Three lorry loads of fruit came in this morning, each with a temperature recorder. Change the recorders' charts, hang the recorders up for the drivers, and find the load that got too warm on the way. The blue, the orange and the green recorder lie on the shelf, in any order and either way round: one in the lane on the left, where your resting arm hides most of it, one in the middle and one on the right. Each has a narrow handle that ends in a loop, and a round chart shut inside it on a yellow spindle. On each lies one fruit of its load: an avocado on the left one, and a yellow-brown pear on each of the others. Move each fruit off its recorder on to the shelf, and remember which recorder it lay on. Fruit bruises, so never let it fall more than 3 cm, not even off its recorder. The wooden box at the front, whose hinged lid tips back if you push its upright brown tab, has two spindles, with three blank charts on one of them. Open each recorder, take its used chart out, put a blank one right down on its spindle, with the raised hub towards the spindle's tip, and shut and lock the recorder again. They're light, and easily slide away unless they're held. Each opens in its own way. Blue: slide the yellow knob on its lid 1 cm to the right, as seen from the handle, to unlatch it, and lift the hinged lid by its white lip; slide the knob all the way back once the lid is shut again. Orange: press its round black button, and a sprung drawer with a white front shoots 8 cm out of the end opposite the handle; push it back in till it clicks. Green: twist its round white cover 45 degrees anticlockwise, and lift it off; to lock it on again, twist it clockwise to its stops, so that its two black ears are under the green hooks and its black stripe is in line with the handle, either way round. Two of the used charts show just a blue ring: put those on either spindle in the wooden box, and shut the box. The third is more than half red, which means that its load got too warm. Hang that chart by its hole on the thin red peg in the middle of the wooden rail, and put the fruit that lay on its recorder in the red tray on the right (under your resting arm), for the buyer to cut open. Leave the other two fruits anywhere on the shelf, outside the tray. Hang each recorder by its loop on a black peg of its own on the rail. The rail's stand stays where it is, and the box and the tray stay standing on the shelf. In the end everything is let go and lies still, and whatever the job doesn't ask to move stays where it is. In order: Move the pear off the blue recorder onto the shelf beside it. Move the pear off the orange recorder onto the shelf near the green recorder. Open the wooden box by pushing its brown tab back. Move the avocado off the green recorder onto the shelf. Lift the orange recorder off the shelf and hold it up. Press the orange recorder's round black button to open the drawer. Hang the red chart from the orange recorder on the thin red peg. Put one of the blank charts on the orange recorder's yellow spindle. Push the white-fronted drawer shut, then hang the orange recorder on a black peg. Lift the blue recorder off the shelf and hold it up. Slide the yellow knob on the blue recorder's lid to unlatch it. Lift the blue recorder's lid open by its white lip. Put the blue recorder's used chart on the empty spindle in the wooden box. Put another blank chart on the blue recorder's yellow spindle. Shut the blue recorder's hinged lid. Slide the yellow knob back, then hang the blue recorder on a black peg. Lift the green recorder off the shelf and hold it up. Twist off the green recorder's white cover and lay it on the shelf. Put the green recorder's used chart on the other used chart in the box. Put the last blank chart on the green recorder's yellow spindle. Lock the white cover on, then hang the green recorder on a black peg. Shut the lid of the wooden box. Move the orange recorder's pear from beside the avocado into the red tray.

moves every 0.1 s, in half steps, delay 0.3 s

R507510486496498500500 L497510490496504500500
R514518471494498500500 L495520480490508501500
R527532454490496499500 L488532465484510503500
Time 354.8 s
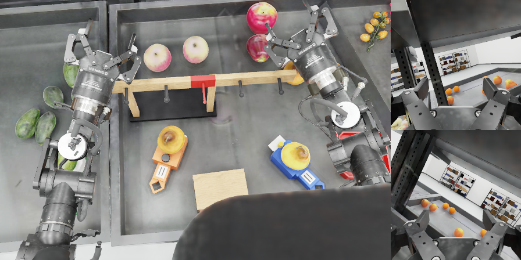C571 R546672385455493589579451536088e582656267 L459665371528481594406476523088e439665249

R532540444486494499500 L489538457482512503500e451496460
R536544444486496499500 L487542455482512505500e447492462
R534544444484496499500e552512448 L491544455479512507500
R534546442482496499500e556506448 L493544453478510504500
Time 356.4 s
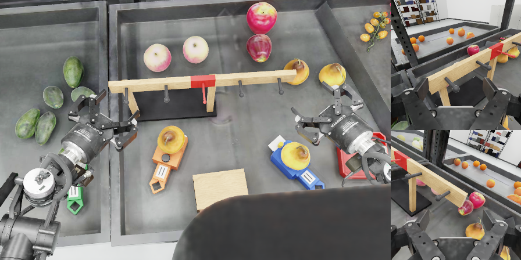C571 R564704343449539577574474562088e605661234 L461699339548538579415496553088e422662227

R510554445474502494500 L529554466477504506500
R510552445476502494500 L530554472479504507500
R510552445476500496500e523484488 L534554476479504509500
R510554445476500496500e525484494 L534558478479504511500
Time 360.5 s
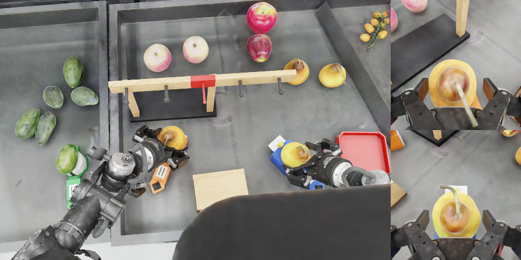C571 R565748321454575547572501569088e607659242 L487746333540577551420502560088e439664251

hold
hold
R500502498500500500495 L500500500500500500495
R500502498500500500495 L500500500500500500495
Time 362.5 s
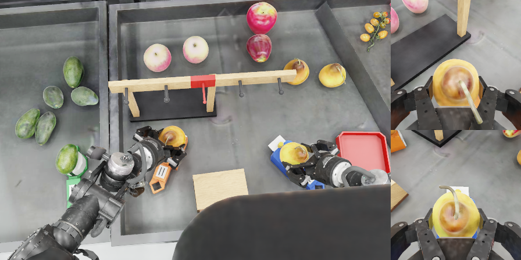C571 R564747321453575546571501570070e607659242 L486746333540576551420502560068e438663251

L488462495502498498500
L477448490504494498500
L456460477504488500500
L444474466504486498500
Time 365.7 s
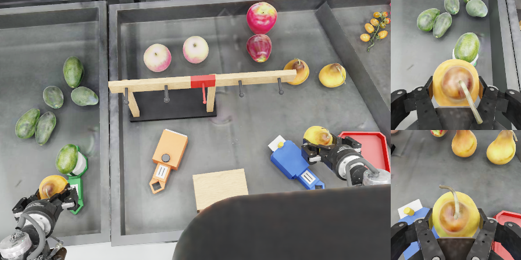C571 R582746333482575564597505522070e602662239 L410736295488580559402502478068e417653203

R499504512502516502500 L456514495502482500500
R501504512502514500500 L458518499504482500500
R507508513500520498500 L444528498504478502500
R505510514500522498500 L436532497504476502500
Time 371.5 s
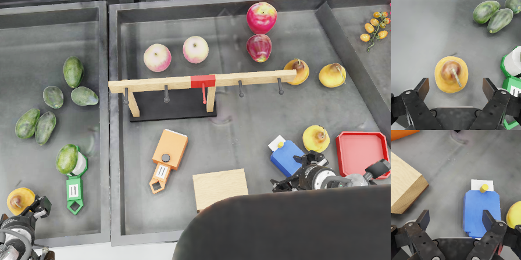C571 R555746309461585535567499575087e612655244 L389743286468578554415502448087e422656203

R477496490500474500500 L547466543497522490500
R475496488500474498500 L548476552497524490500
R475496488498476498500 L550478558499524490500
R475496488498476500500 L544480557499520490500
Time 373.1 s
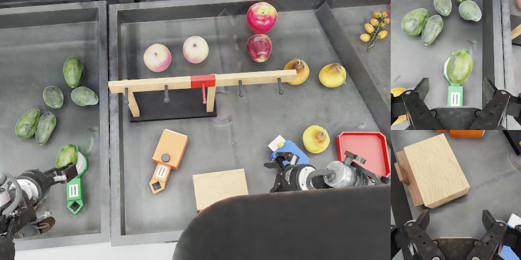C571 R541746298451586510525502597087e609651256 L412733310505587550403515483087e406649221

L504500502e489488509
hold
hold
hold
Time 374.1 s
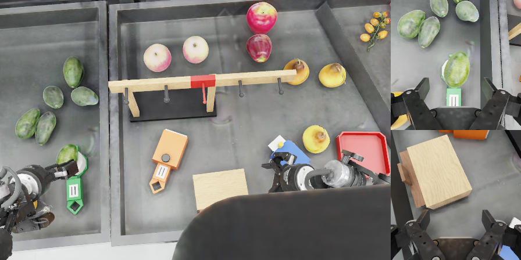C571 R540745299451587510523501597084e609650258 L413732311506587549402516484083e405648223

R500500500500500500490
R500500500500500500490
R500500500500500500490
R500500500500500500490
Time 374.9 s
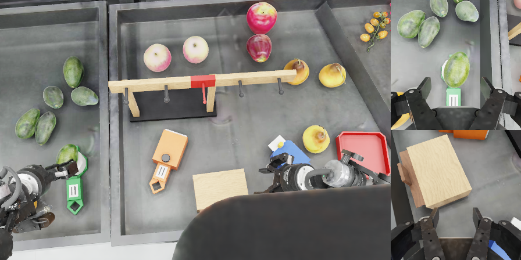C571 R541745299451587510523501597056e609650258 L413732311506587549402516484081e405648223

R500500500500500500490
R500500500500500500490
R500500500500500500490
R500500498500500500490
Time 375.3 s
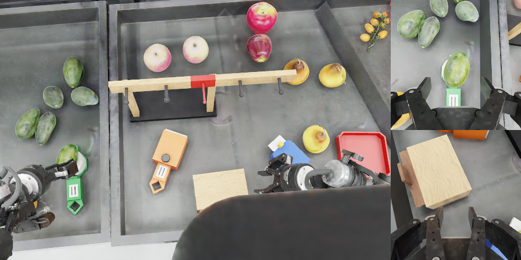C571 R541745299451587510523501597042e609650258 L413732311506587549402516484081e405648223

R500500498500500500490
R500500500500500500490
R502500502500500500490
R502500502500500500490
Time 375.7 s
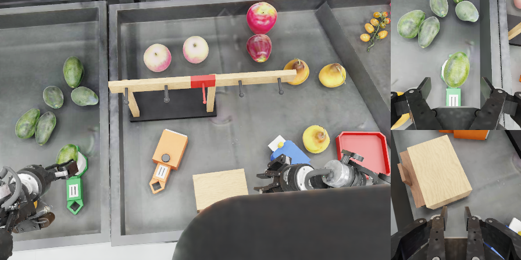C571 R540745299451587510523502597028e609650258 L413732311506587549402516484081e405648223

R500498500500500500490
R500498500500500500492
R500500502500500500493
R500500502500500500495
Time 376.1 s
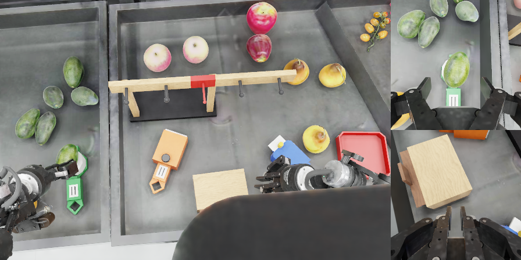C571 R540745299451587510523502597014e609650258 L413732311506587549402516484081e405648223

R498500500500500500495
hold
hold
hold
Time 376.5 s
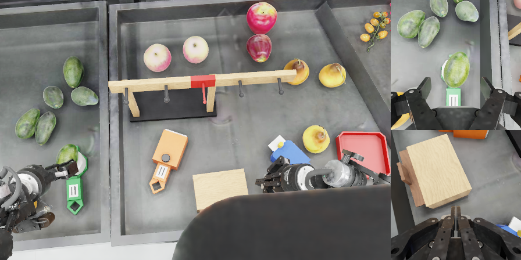C571 R541745299451587510523501597000e609650258 L413732311506587549402516484081e405648223

hold
R498510500
R498522500
R492546497
R488564495 Le487486509
R479554490 Le485482511
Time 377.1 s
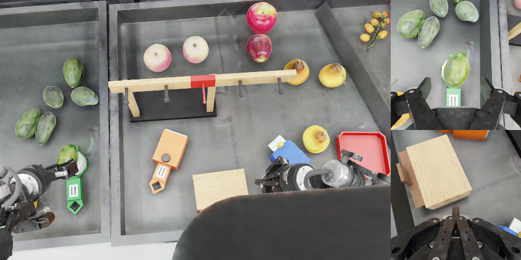C571 R540747300451586510523501597000e607651259 L413732311506587549402516484081e404647224

R473534490 L494496504
R471516492
R472506494
R480502495 L500502500502506502500
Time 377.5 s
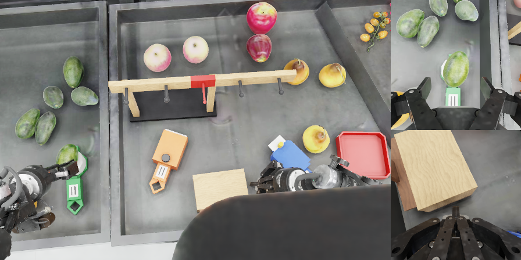C571 R537757299451587511523501597000e600655259 L413732311506587549402515485081e403646224

R482500495 L498500500502512504500e481476513
R492498497 L496502498501522508500e479470517
R496496498 L492498501503530512500
R512486495 L492500499503532514500
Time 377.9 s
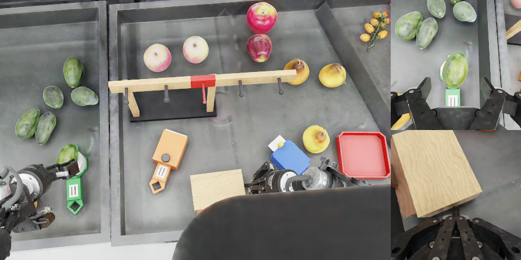C571 R534758299452587510524501597000e598656259 L414732311508587549402515489081e402644225

R527474494 L492500499501532514500
R528462476500496498500e554472496 L494510506499524510500
R519452461500494496500e559468490 L495518514501516508500
R511456465502494496500 L499518512502510506500
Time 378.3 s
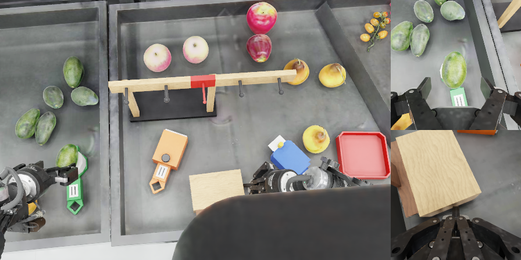C571 R535755298451586510523501597000e601655259 L414732311511587548401506513081e400641229

R495462462502494498500 L505526516
R477464450500490500500 L504536522
R470464446498488502500 L508540523
R465478453498488502500 L505530518
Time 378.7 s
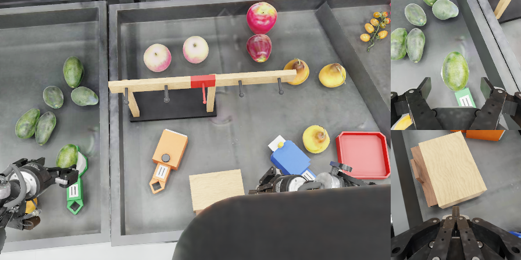C571 R536746291452587509519500598000e609651257 L413736314511587548402501521081e401642233

R465492461500490500500 L503520514
R464498467500492500500 L501514510
R470498472498494502500 L501512508
R478498476500494502500 L500510506
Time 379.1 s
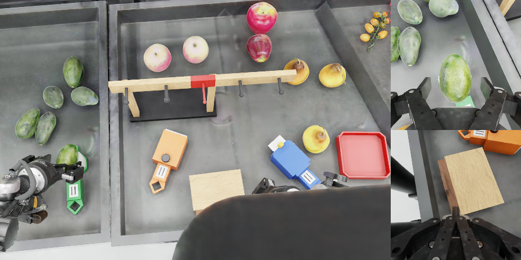C571 R529741282451587505511501599000e610650256 L414743317511587548402501521081e405646237

R485500485 L500508504
R487504487 L500506502
R489506489 L500504502
R489508487498498500500 L498504504
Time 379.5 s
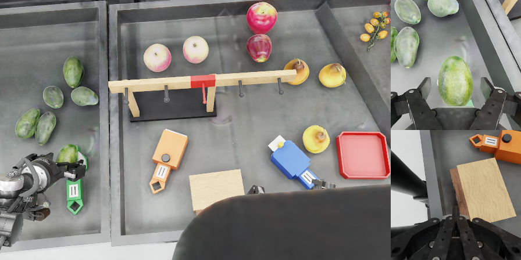C571 R524740277450586503507501600000e608652256 L415745318511587548402501521081e406648239

R491510489e489500511 L498504504
R489508491e489500511 L500504502
R488504499502498498500 L500504502
R494504498 L498504502
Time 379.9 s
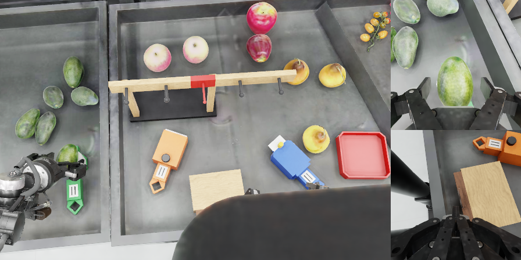C571 R522741275450586502507502600000e607653256 L415746319512587548402501521081e407648240

hold
hold
hold
hold
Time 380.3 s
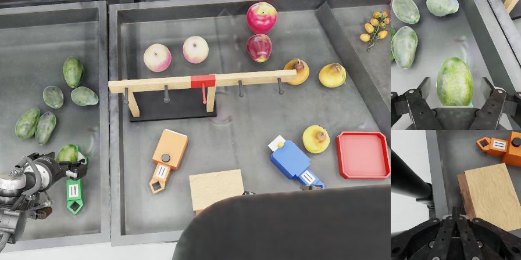C571 R520742275450587502506501600000e605653257 L415746319512587548402502521081e408649240

hold
hold
R496508502 L498500500500500500495
R492516503 L498500500500500500495
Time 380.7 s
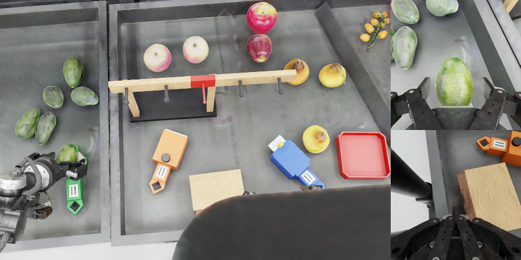C571 R520742275450587502506501600000e605653258 L415746319512587548402502521081e408649240

R485520509 L500500500500500500490
R481520513 L500500500500500500490
R485500519 L500500500500500500490
R488480525 L500500500500500500490
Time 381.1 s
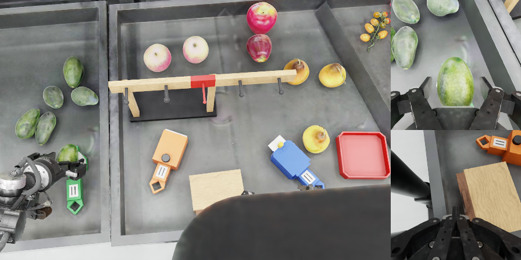C571 R519745276451587502506501600000e603654258 L415746319512587548402501521075e407649240

R490466533502502502500 L500500500500500500490
R491460535502504502500 L500500500500500500490
R493458538500508500500 L500500500500500500490
R491458539500510500500 L500500500500500500490
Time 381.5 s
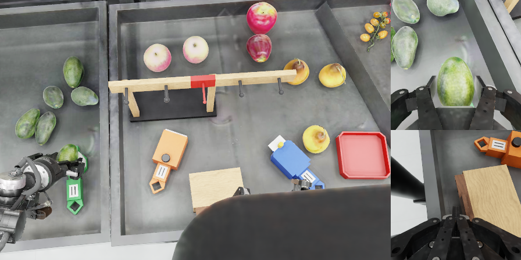C571 R517743279450587502506502600000e601654260 L415746319512587548402501521061e407649240

R486458551502510500500 L500500500500500500490
R484456559502512500500e490480533 L500500500500500500495
R487470541502508502500e492480529 L500500500500500500495
R487474547502508500500 L500500500500500500495
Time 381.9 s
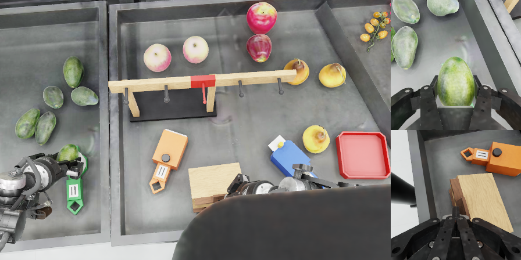C571 R515735287451587504513502599000e601652264 L415746319512587548402501521055e407649240

R488476559500512500500 L500500500500500500505
R490480551502510500500
R491488547500510500500
R486490561500512500500e472482532
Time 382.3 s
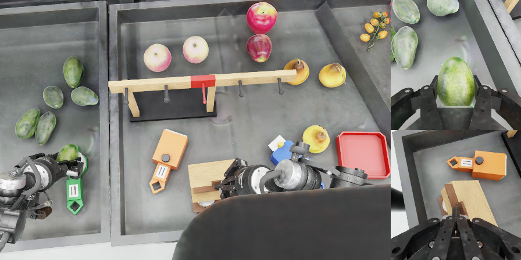C571 R512729298451587509521502598000e598649269 L415746319512587548402501521055e407649240

R488492549502510500500e478480530
R490498553504508500500
R489506563500512500500
R493504548500510500500
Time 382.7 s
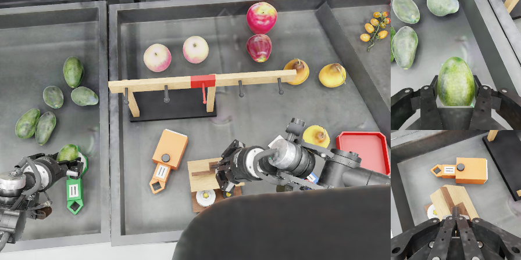C571 R510728307452587513528502596000e594647273 L415746319512587548402501521055e407649240

R491510545500510500500
R492518556500512500500e456488521
R493512542500508500500e465486520
R495510538500504500500
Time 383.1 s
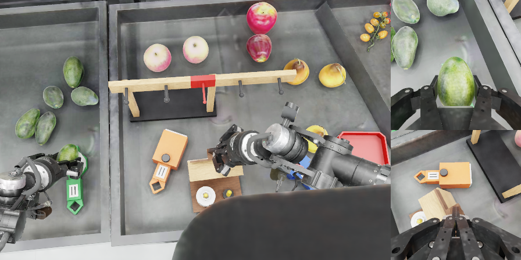C571 R509730318453587517535501594000e588646276 L415746319512587548402501521055e407649240

R494514534
R494510524
R495506514
R495506512
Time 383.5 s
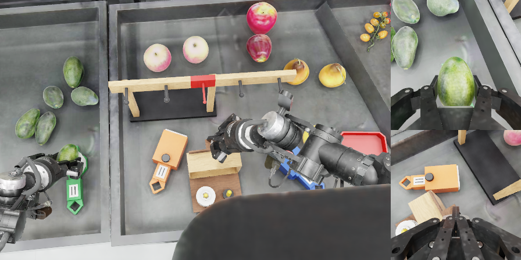C571 R509733327453587518540502592000e581644279 L415746319512587548402501521055e407649240

R502496504
R504484496
R510482499
R510484501
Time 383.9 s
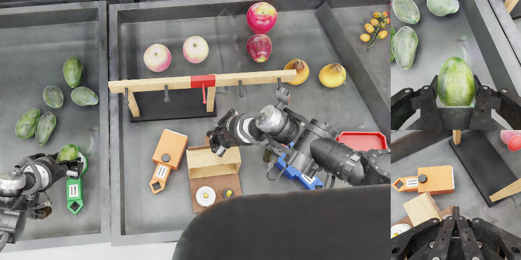C571 R508734329454587518539502592000e578644280 L415746319512587548402501521055e407649240

R508484501
R508484499e517484509
R508486501e517482509
R508488505
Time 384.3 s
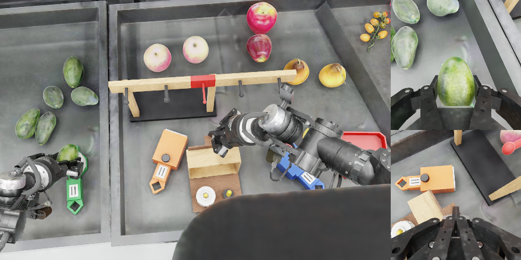C571 R510731328454587518539502592000e581643280 L415746319512587548402501521055e407649240

R504494502
hold
hold
hold
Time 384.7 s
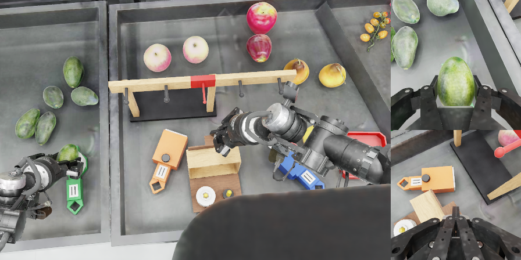C571 R511729328453587518539502592000e584641281 L415746319512587548402501521055e407649240

L500490500
L500480500
L497468488
L492462477500496500500
L481484453498490500500
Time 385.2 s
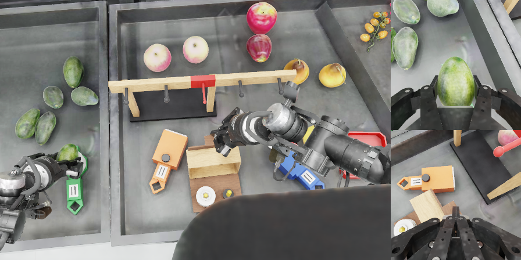C571 R511729328453587518539502592000e584641281 L415744319512587548402501521055e406647239

L479504434500488500500
L481516426498488500500
L481518426498490500500
L481520428500490500500
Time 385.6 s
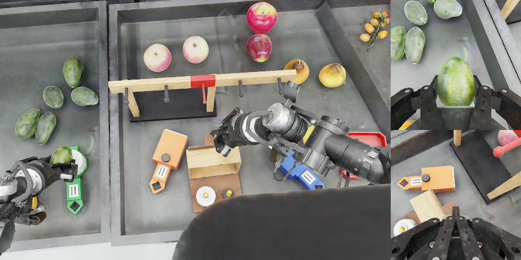C571 R511729328453587518539502592000e584641281 L412740312509587549401501515055e402644232

L479524424498488500500
L489516451498494500500
L487516455498494500500
L482520449500492500500
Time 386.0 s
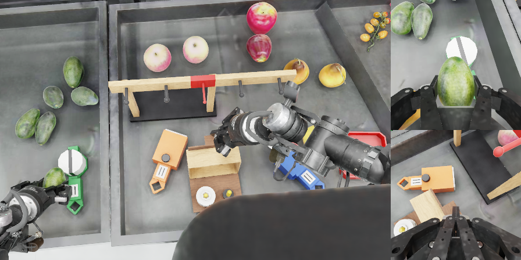C571 R511729328453587518539502592000e584641281 L408744298505587549400502508055e401643223

L477528434498490500500
L485520453498494500500
L490522467498496500500
L490524473500496500500
